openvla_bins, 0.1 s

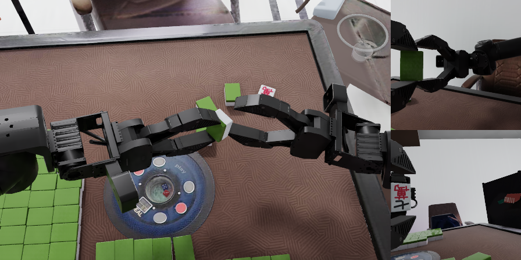R 70 -25 693, -97 -24 1, -14 58 80, 69. L 28 -5 676, 92 -22 31, -13 58 80, 49. Camera 752, 0 -49 -87

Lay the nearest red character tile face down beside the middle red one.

130 125 133 130 141 124 117 125 132 126 118 121 124 16
